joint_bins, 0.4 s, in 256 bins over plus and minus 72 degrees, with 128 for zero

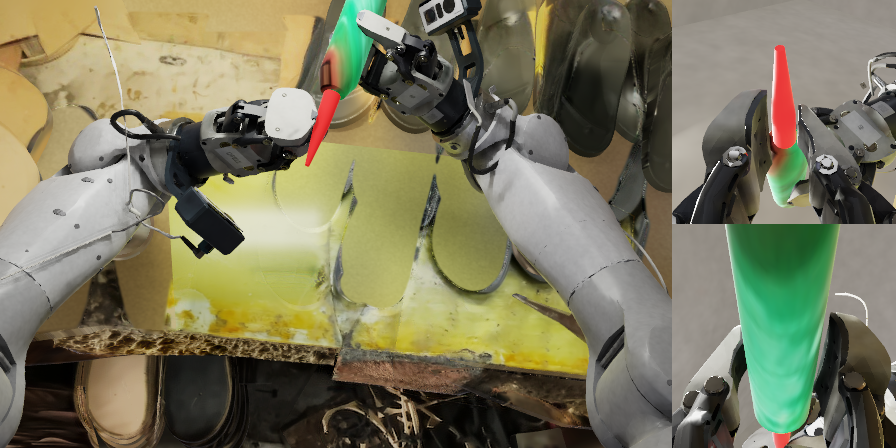R joints -26 -59 4 -43 108 -34 69, 593 -106 271, 32 81 49, 16 46 -87, 43. L joints 35 -91 -20 -25 82 25 88, 489 -70 265, -8 -83 56, -18 -54 -82, 15. Camera 144 -15 870, 37 -11 -92, -3 -99 10

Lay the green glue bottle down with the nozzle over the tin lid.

141 142 116 109 112 140 109 0 122 143 138 106 140 126 110 0
